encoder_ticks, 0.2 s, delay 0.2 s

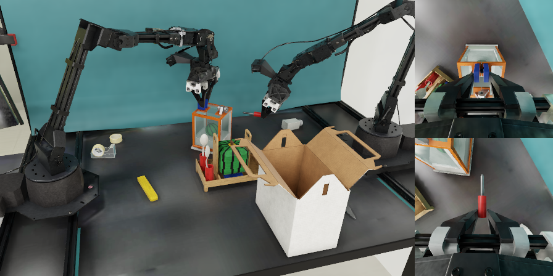R joints -34 -8 44 0 27 0, 195 -170 105, 25 38 -89, 84 -55 0, 14. L joints 26 29 -20 2 81 -115, 227 27 154, 2 1 -100, 78 -63 1, 26. Camera -811 277 627, 84 -21 -49, -24 -97 0
1663,1962,2545,2047,2355,2047,14,2348,2373,1824,2067,2973,745,26

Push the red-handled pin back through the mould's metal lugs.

1752,1904,2516,2045,2435,2048,0,2342,2357,1851,2064,2968,622,0
